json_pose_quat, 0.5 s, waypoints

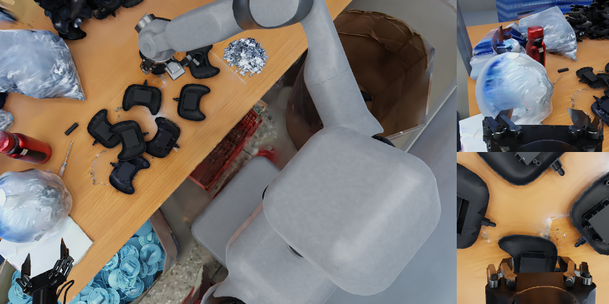R 622 -137 14, 31 -3 -95, 14 99 2, 70. L 414 436 173, 75 -33 -58, -39 -92 2, 88. Camera 130 64 1108, 11 -13 -99, -74 -67 0
{"right": {"position": [0.622, -0.137, 0.014], "rotation": [0.156, 0.070, 0.985, -0.002], "gripper": 0.070}, "left": {"position": [0.414, 0.436, 0.173], "rotation": [0.100, 0.871, -0.171, 0.449], "gripper": 0.088}}

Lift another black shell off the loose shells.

{"right": {"gripper": 0.088}}
